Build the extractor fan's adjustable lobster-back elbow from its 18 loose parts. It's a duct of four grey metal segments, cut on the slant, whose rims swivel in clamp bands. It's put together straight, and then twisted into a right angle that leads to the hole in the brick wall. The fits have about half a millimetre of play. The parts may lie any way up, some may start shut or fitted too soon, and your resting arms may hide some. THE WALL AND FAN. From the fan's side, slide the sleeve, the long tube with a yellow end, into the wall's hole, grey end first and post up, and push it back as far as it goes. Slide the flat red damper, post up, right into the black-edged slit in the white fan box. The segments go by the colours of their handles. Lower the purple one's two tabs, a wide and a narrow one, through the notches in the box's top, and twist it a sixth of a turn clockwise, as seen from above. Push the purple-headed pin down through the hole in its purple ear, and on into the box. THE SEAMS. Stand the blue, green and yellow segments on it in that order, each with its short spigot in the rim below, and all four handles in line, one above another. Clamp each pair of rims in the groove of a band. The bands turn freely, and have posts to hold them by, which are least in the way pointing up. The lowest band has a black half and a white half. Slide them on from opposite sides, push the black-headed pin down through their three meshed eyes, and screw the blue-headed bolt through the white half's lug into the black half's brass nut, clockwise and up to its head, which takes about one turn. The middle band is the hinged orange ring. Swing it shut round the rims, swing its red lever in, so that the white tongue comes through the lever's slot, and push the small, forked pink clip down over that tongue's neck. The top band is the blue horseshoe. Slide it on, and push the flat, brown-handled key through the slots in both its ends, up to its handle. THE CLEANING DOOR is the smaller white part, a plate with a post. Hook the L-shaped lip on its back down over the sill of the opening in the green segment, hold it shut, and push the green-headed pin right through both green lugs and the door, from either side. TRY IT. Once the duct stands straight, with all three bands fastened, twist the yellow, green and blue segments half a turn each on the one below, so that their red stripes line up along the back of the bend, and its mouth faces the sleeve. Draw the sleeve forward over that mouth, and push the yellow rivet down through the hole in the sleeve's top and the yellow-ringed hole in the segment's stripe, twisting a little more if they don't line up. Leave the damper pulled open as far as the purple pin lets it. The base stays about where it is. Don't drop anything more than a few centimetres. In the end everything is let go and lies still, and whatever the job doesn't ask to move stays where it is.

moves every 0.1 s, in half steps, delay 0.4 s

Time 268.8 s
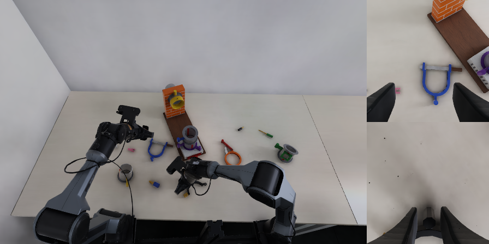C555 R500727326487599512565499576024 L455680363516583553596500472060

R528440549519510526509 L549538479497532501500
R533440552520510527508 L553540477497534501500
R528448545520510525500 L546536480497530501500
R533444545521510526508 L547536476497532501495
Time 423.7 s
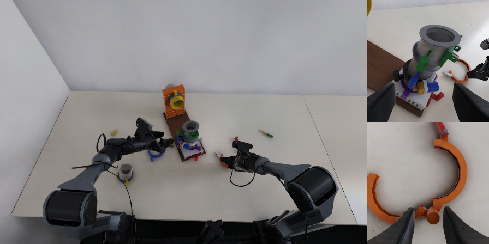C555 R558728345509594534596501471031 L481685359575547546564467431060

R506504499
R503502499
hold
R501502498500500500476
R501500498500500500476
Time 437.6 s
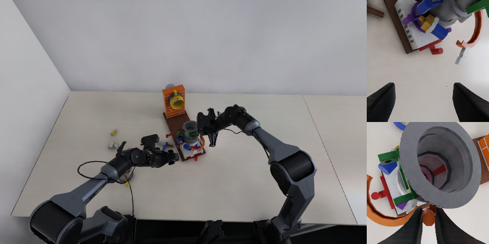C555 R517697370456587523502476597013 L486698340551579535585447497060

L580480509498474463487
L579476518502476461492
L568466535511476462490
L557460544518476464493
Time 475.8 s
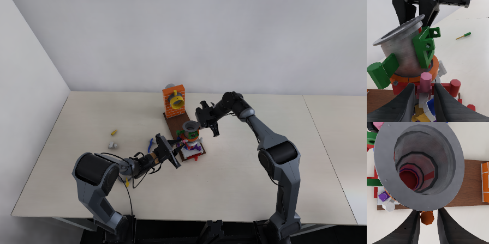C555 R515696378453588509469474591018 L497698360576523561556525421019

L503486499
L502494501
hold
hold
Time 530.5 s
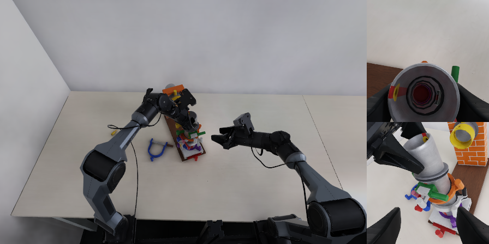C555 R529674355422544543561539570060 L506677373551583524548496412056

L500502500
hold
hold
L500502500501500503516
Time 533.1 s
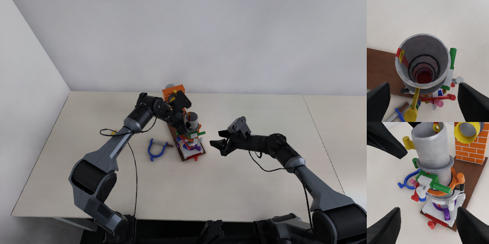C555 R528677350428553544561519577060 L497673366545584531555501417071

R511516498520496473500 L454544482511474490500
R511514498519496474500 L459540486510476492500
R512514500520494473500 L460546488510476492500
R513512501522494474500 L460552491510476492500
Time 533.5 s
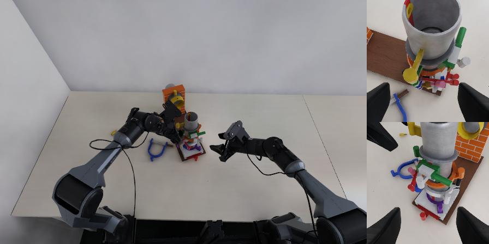C555 R528679349433559546560505580060 L490680362543582538565501424071

R512510503520496477500 L465546492509478494500
R514510504522494476500 L462548492509478494500
R514508504525494476500 L459550490512476493500
R511506505522494476500 L464544493512480493500
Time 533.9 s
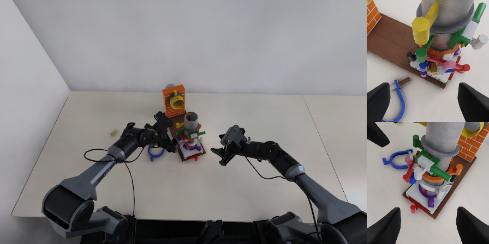C555 R529681348440562550556488582060 L483689358540579546575501433071

R512504508526492474500 L462534499518478490500
R512504508530490472500 L460524507528476487500
R511504509536490471500 L460510514535474482500
R510502511537488472500 L463498521540474483500
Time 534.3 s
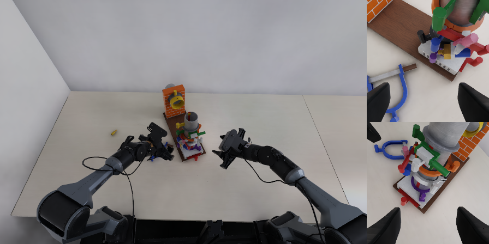C555 R531683348445563555550472582060 L476699355535578552582501443071

R506494513538488475500 L460510510531476485493
R502486516537490479500 L456530495521478490493
R500484514533490483500 L461538487510482492500
R498474518533494490500 L465550480499486497482
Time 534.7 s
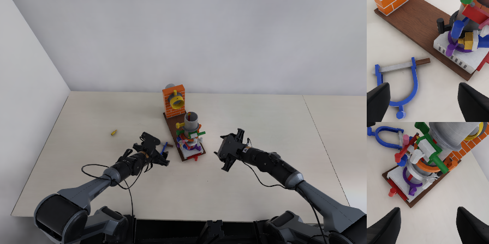C555 R533685348452561562538450578060 L469704356532566568589504455069

R494464520537494495500 L466558475494488498482
R492464519534496496500 L472552477493490500491
R487458516539492495500 L470554476492490502485
R483452511544488495500 L470556476492490502485
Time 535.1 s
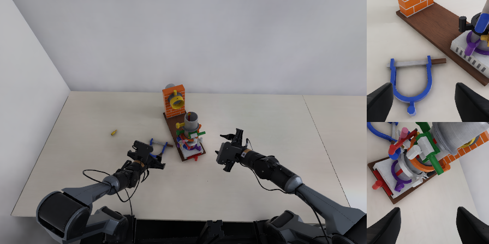C555 R533684350453556569530437571060 L464710353527562574593502464055

R474456500546482492500 L478538483494492501493
R467462488543478489500 L488516492
R460472477539472487500 L496502500
R462478473536472488500
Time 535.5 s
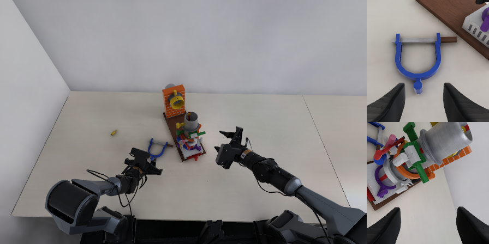C555 R531678352451541577525422557060 L458722349521568570595501470032

R471484479527478491500
R476492482523480491490
R479498484521482490490
R479502484519482489494
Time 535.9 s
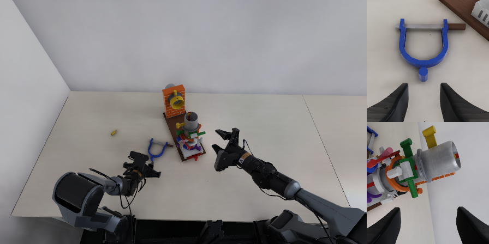C555 R526675349443530576511411543060 L457723348521568570596501471032

R483504489514486493500
R482506491513486492482
R482510491514484490482
R482514491514484490491
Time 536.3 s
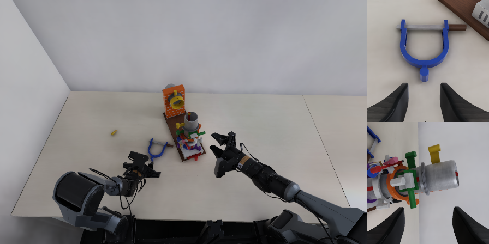C555 R524675347438525574503406535051 L457723348521568571596501471032

R484514492514484490500
R488510497509490494500
R491506499505494496500
R494504501
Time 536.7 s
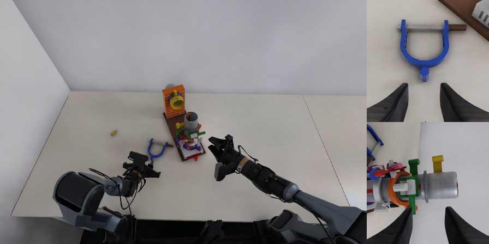C555 R522676345434524571496404529034 L457723348521567571596501471032

R496504502
R496504502
R497502501
hold
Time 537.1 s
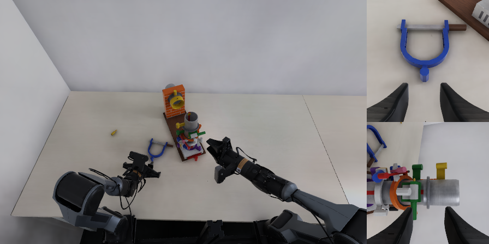C555 R521677345432523569492404525034 L457723348521567571596501471032

hold
hold
L505512515501500498494
L507520526501500498494
L511518531
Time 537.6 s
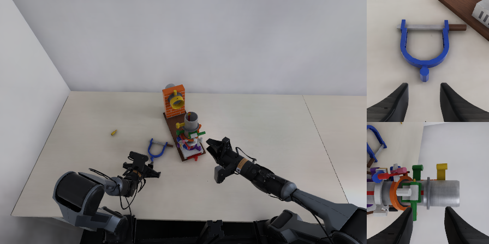C555 R520677345431523569492403524034 L457723348521567571596501471032

L513512535
L512510534506500499500
L509508530
L506502523
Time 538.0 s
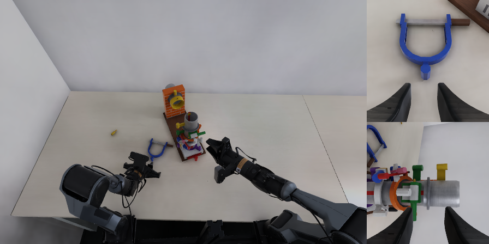C555 R520677345431523569492403524034 L457727350520569570596501471027

L507500522
L507502522
L509504523
L507504522
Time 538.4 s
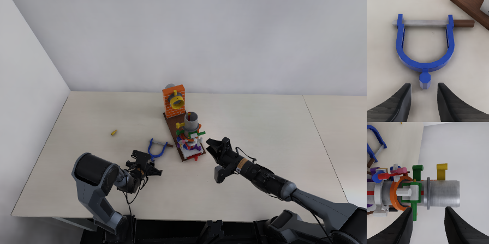C555 R520677345431523569492403525034 L458729353520568570596501471027

L507500519
L506496516
L506494513
L504494512
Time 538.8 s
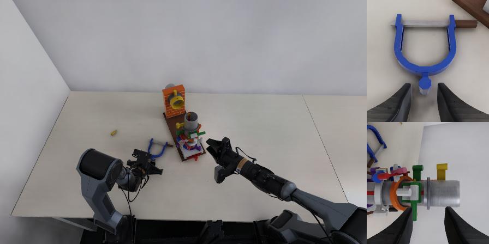C555 R520677345431523569492403525034 L459731355520568570596501471027

L503494509
L503494509
L503494509
L503496507
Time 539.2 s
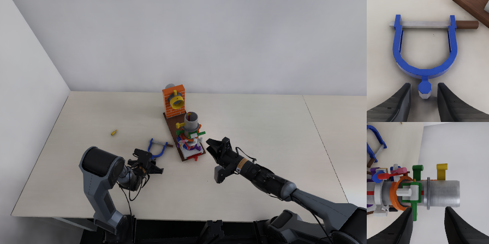C555 R520677345431523569492403525034 L459731355520568570596501471027

hold
hold
L498500499500500500479
L498500499500500500479
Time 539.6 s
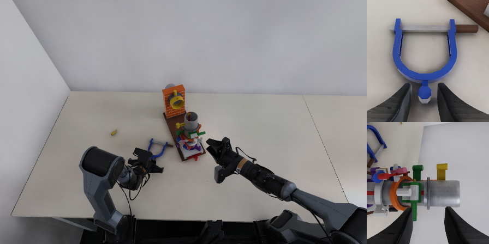C555 R520677345431523569492403525034 L460731357521567571596501471027

L499500497500500500492
L501500498500500500495
L501500498500500500495
L498500499500500500495
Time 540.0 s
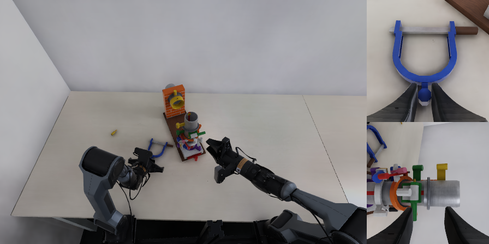C555 R520677345431523569492403525034 L460731357521567571596501471011

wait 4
L491472492501500498490
L482442484
L480418475505498492490
L484410470510496488490
L489410462512494482490
L493410455513494480490
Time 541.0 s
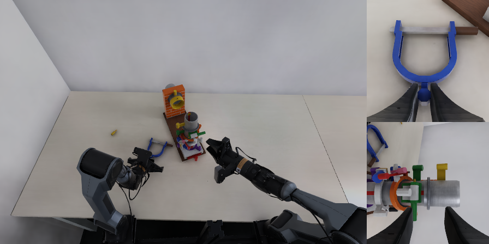C555 R520677345431523569492403525034 L458724356522565573596500472011

L509424449500500481490
L523438443491506485490
L529466438473510494490
L528482439465512503490
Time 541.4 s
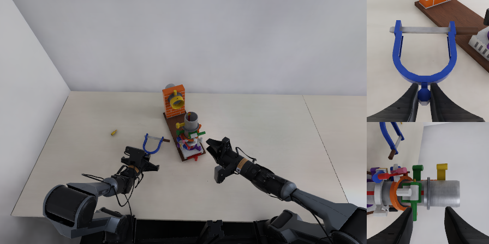C555 R520677345431523569492403525034 L456710351525557578596494474011

L530460446470510502490
L532434454481510500490
L532410466489506498490
L532400469492506497490
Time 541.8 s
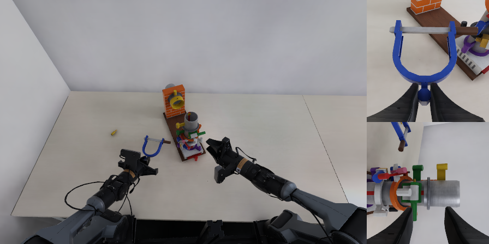C555 R520677345431523569492403525034 L460703342531563571595485472011

L542406479487506501490
L551412490484506506490
L564428504483506511490
L568448509483506511490
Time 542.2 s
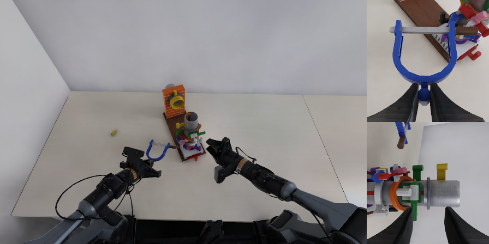C555 R520677345431523569492403525034 L466691335535570563593482468011

L555466507486504510490
L549478505490504508490
L543488504493502507490
L541488503497502505490
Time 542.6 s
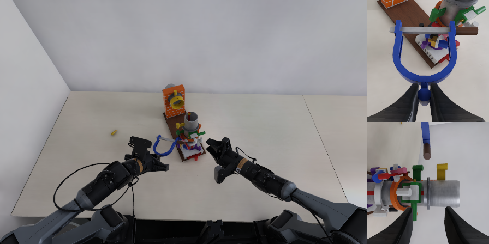C555 R520677345431523569492403525034 L476678335535575556592483466011

L529490502
L525490502
L522492502
L521492501
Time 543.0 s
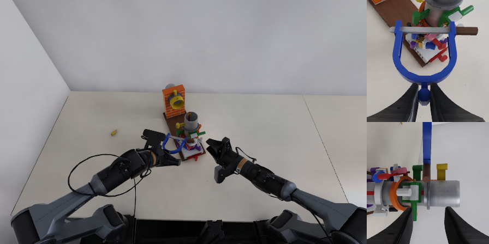C555 R520677345431523569492403525034 L484677336532580551593485465011

L519492503
L519492503
L519492503
L518490502
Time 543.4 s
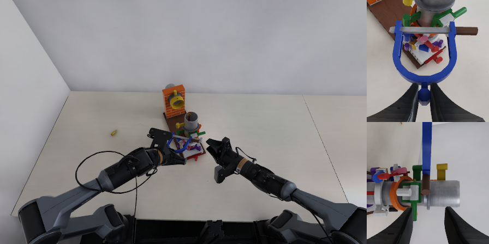C555 R520677345431523569492403525034 L488677337532580551593485465011

L512490500
L506492499
L503492499
L503492499
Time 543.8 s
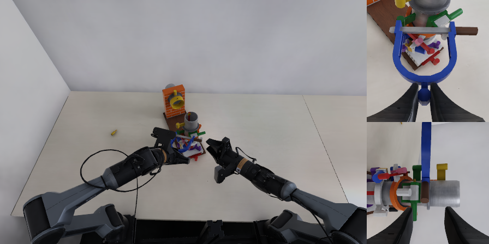C555 R520677345431523569492403525034 L490677338531580551593486466011

L503492499
L501494498
hold
hold
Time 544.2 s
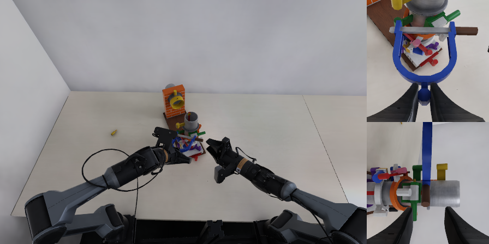C555 R520677345431523569492403525034 L491676338531580551593486465011

hold
hold
R485506512501500503492
R474508521500500504492
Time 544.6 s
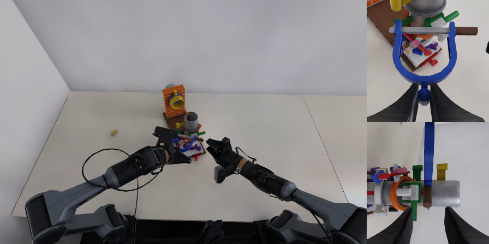C555 R520677345431523569492403525034 L491676337531580551593486465011

R470506524502500504495
R469494525504500505500
R473488523506500506500
R474488521504500505500
R481488514
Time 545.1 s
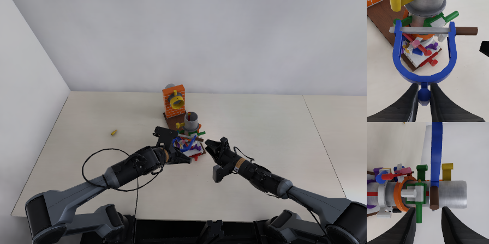C555 R518681347432525569492404527026 L491675337531580551593486465011

R481488514
R483488515 L506498499
R481488519 L508498498
R478490519 L509498497
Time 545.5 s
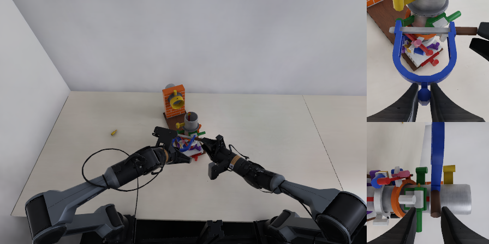C555 R515681349432524569493404527026 L490676338530581551593486467011

R482488517 L510498495
R485488512 L513496494502506497490
R490486505
R492486505 L490502505497494501490
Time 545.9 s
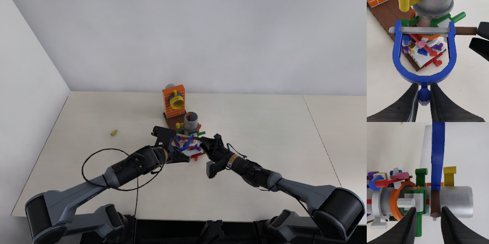C555 R514682351431524569493404526026 L489676338528581552594488468011

R492486505 L490502505499494502490
R492486505 L492502505
R493488503 L492502505
R494492501 L492502505
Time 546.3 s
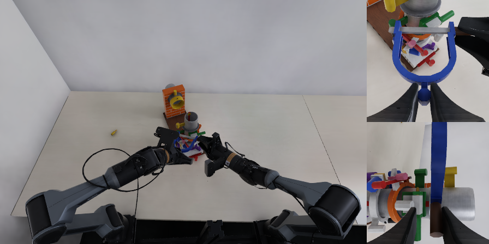C555 R513682352432524569493404527026 L492675337533580551592486463011

R497498501 L493502503
L494502501
hold
hold
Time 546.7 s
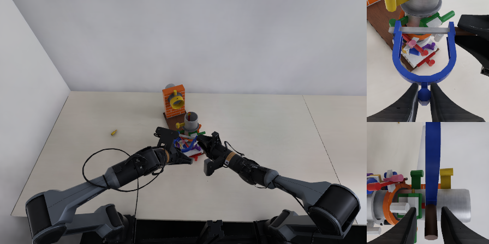C555 R512680353431522569494403525026 L492675337532580551592485464011

R500500500500500500480
R500500500500500500480
R500500500500500500492
R500500500500500500495
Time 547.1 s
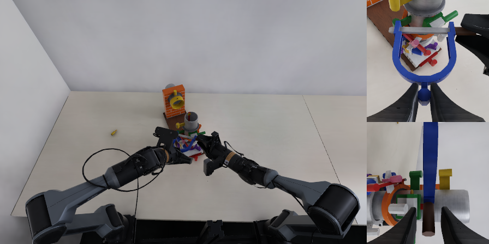C555 R512680353431522569494403525026 L491676337531580551593486465011

R500500500500500500495
R500500500500500500495
hold
hold
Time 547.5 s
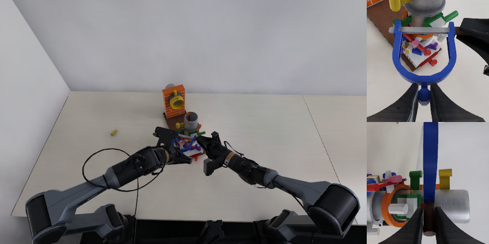C555 R512680353431522569494403525012 L491676337531580551593486465011

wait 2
R507500497
R512500496
R516498494
R520498491
R523498491
R524498492
R520500491
R516502494 L494504501
R513502494 L494504501
R510502495 L494502501
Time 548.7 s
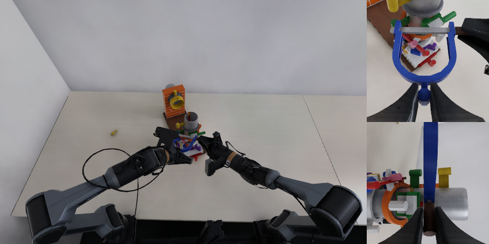C555 R514680352431522569494403524012 L492675337532580551592486464011

R510502495 L497502501
R509502497
R508502498
R506500499
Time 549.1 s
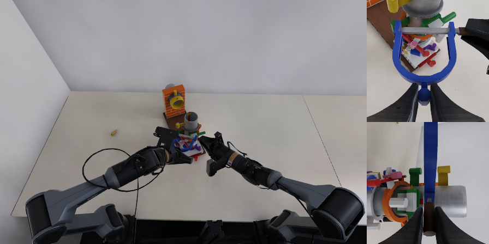C555 R514680352431522569494403525012 L491675337532580551593486465011

hold
hold
R518500495
R535498487
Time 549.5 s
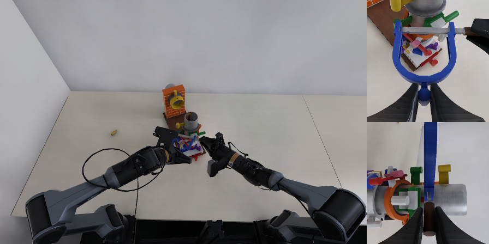C555 R515680351431522569494403525012 L491675337531580551593487465011

R547496483
R550496482
R549496479
R549496479
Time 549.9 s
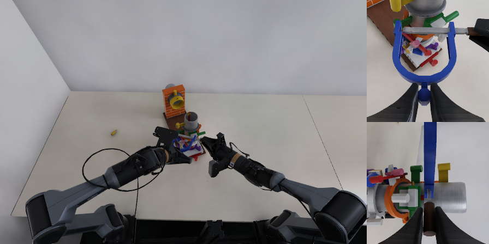C555 R518679350431522569494403525012 L491675337531580551593487465011

R551496480
R551496480498500499490
R551496480
R551496480
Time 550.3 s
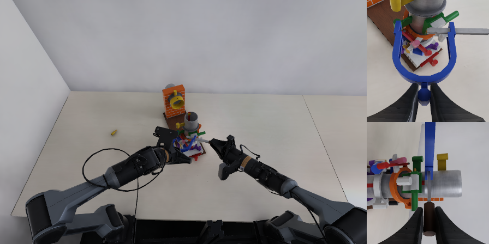C555 R527678347431521569494403524012 L491676337531580551593487465011

R549500498
R545504512497496498490
R534508539
R529510562
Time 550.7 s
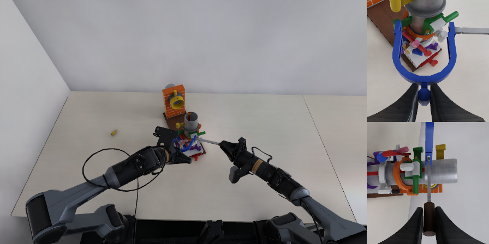C555 R536677344432521570495403524012 L491675337531580551593486465011

R524508573501496498490
R523508579
R518506579507496497490
R513504561506496499490
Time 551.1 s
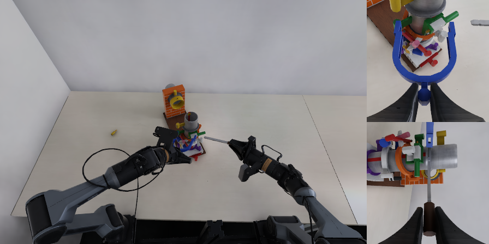C555 R543678349432523569494404526012 L491675337531580551593486465011

R504506553 L505502510
R496506550 L507504519
R493506543 L509504523
R495500530 L513502525500502496490
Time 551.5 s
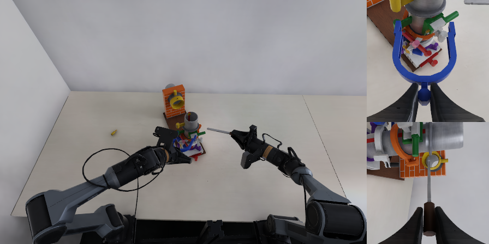C555 R547680361431523569493404526012 L491676338531580551593487465011

R494498517 L515500524
R495498511 L516498523
R493498510 L514496516
R495496508 L512496515
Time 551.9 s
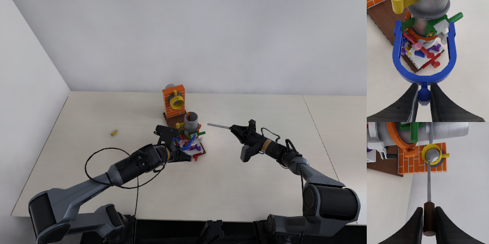C555 R548681366431523569493404526012 L491677340530581551593487466011

R495496508 L512498515502500497490
R496498507 L512498518
R497500505 L512498518
L511496517
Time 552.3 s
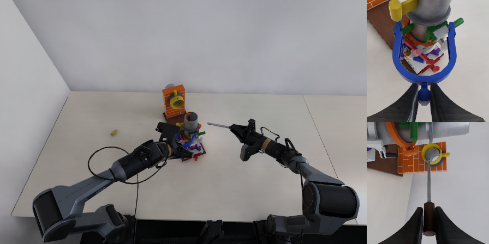C555 R547681367431523569493403525012 L493678343530581551593486466011

L508496510
L506496506
L505494503
L505496503
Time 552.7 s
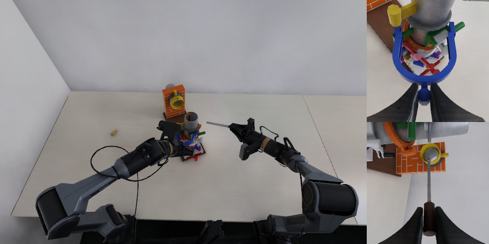C555 R547681368431522569493403525012 L494678346530581551593486466012

L505496503
L505496503
L503496502
hold
hold
